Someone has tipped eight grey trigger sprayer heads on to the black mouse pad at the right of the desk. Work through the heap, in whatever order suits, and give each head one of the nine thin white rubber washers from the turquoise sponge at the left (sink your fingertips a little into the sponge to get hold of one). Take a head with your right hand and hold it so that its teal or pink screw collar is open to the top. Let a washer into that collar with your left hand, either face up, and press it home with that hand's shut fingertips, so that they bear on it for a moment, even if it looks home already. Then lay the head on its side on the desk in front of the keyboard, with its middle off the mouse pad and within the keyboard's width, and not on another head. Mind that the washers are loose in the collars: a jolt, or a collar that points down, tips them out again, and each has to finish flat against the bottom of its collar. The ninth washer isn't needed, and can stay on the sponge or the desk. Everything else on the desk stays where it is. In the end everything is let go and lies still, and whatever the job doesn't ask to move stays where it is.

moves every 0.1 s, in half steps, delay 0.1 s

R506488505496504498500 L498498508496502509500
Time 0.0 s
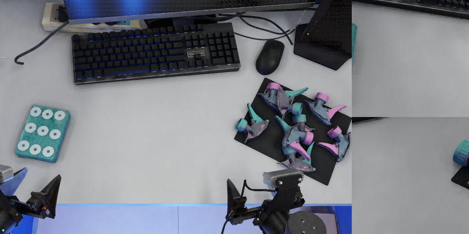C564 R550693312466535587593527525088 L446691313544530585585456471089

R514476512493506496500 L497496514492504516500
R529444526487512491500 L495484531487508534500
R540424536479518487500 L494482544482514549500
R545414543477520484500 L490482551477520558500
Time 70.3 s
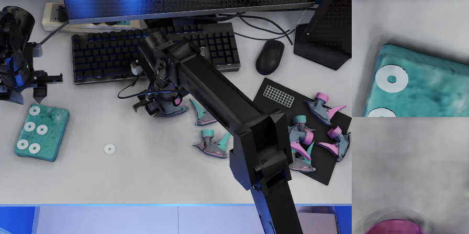C564 R506713366490598515583500556044 L432698356500600499600500510032

R504424493
R504430491
R504454491
R504476491
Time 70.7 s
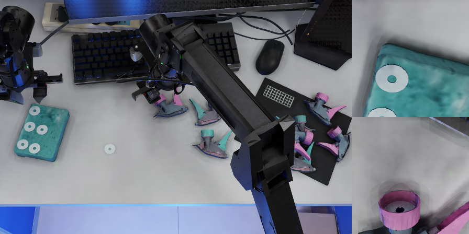C564 R506699367489598516582500557044 L432697356500600500600500510032

R504494493
R503502495
R502504496
R502504496
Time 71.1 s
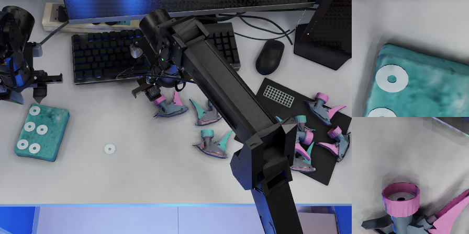C564 R506697366489598516582500557044 L432697356500600500600500510032

R502504496
R502504496
R501504498
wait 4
R518498500500506500500
R538496499500512500500
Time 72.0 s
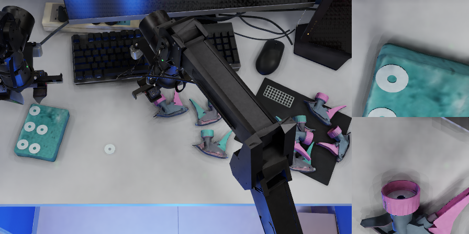C564 R506698365490598515582500557044 L432697356500600500600500510032

R581488503502528501500
R615480511505542503500
R637480513505548503500
R640482510505550503500
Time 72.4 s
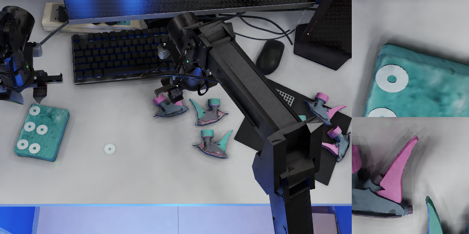C564 R523697364493599515591500542044 L432697356500600500600500510032

R640484508505550503500
R640482508506550501500
R640484506506548501500
R641484504504548500500
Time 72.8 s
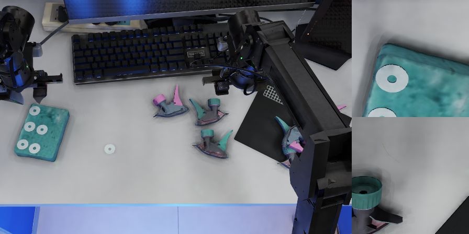C564 R551695365499598518599499511044 L432697356500600500600500510032

R641484504504548500500
R640486501504550500500
R641486500504550500500
R641486500504548500500
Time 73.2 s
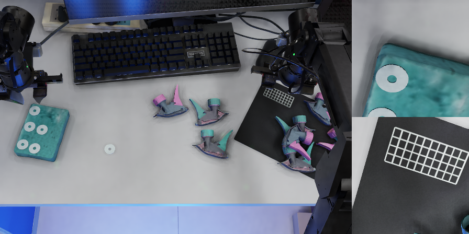C564 R579693366505598519598499479044 L432697356500600500600500510032

R630486500504544500500
R615494498502540501500
R574496499500528500500
R540498500500516500500
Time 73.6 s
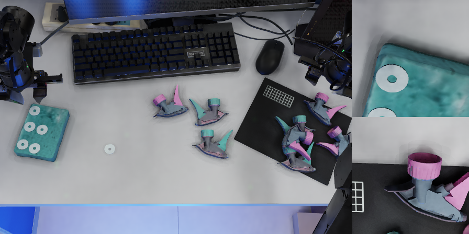C564 R603690366511598519589500454044 L432697356500600500600500510032

R513498500499506502500
R504500500
hold
hold
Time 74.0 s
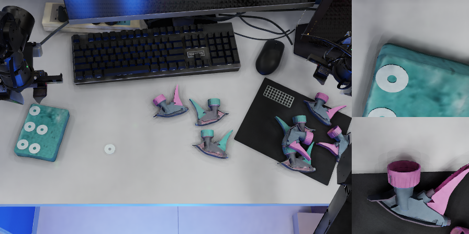C564 R606690366511598518587499451044 L432697356500600500600500510032

hold
R505512503 L500510500
R506524505 L497518501
R511552514 L494536504
R514574521499502502500 L492550507
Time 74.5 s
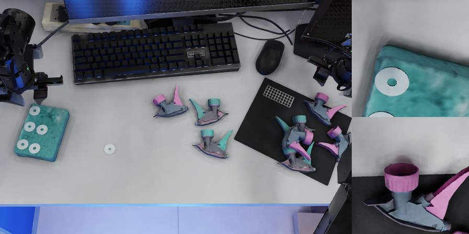C564 R607693367511598518587500450044 L432700356500600499600500510032

R516580522 L494554508
R515574519 L496554509
R512556517 L499544506
R508546515 L500534504
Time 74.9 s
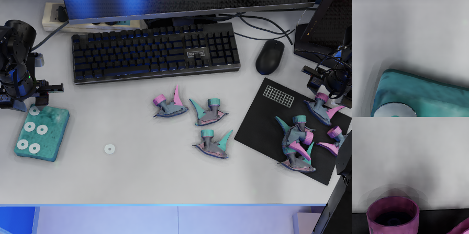C564 R609708369510598516586499449044 L431709357500600500600500510032

R505528512 L501522503
R504516506 L500516500
R503506504500500500474 L500512500498500499488
R501504503500500500474 L500510500498500499488
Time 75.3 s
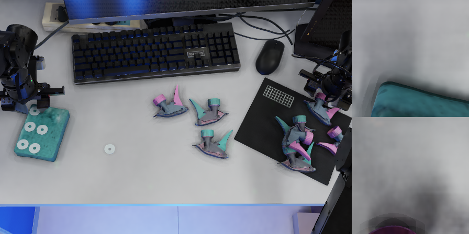C564 R610713371510598517586500449038 L431711357500600500600500510029

R500502500500500500485 L500508500497500501492
R500502500500500500487 L500508500497500501495
R500502500500500500487 L500508500497500501495
R500500500500500500487 L500506500500500500495
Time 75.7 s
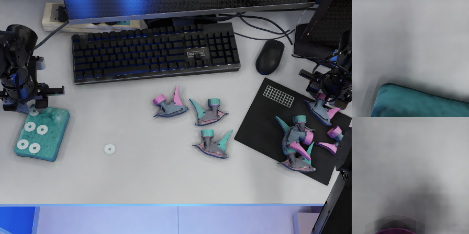C564 R610714371510598517586500449031 L430712357500600500599500510024

L500506500500500500506
L500504500
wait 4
R500494500 L500498500
R501488498 L500492500
R492462494503498499490 L500472500
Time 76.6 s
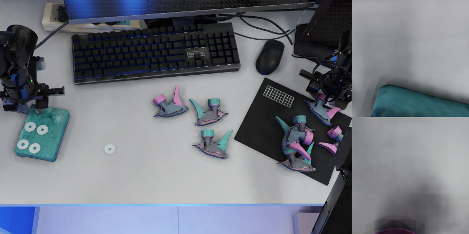C564 R610713371510598517586500449031 L430712357501600500599499510024

R484440492504494496490 L501454498
R450422484514482485490 L511440492
R420422476522472475490 L520432483
R394428476531462469490 L536434473
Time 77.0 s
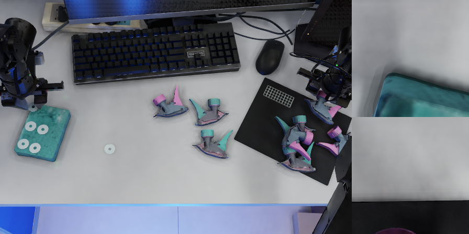C564 R604704367514597522589497455031 L431706357501600500600499510024

R387430479539460463490 L545440469
R386436478543462463490 L547446468
R385438480546464467490 L547444470
R381454478547468472490 L545444469500494500500
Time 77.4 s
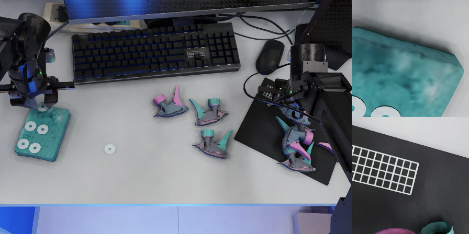C564 R580693360523585547597485479031 L440697353501600500600499509024

R378468476550472476490 L546444467
R374482475551474483490 L546444467
R371484475553476489490 L547446465
R371482475555480494490 L545448464
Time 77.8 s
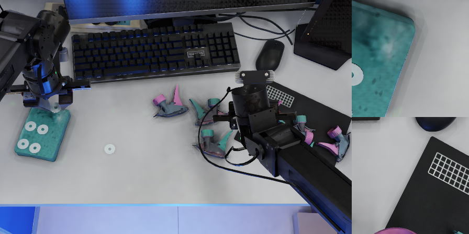C564 R554691353520565574597475496031 L450689348501600500600499510024

R370482473554482500490 L545448464
R370482473551486506490 L548458463
R370484470548486511490 L548466462
R370484468546488516490 L551474461
